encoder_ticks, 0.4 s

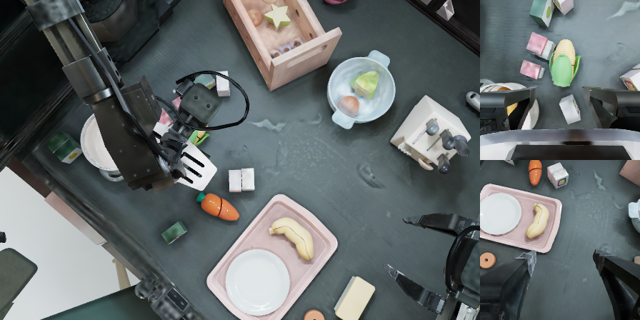R joints -15 -38 55 36 35 -51, -4 -175 189, -18 69 -70, 97 26 1, 62. L joints -24 11 22 8 73 -124, -104 179 69, 24 19 -95, 13 -98 -17, 62. Camera -107 17 731, 9 9 -99, 66 -75 -1
1882,1612,2677,2460,2447,1464,62,1775,2170,2303,2142,2876,634,62

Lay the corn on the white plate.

1882,1612,2677,2460,2447,1464,63,1784,2174,2310,2148,2857,632,63
